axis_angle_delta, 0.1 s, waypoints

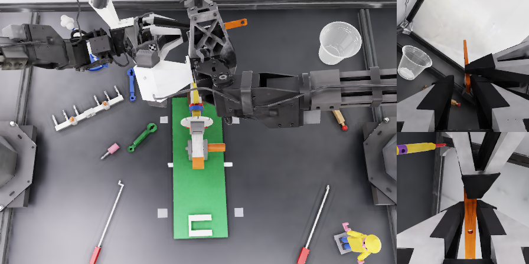R 189 -16 254, 81 14 -57, 56 16 82, 10. L 196 14 242, 19 -98 5, -80 -12 58, 17. Camera -156 -7 800, 29 1 -96, -1 -100 -1

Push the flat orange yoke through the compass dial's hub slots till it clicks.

right position: 0.0 -0.1 0.0; rotation: 0.19 0.94 -0.28 0.4; gripper: 0.0
left position: -0.4 -0.2 0.1; rotation: 0.08 0.05 -1.00 0.5; gripper: 0.0
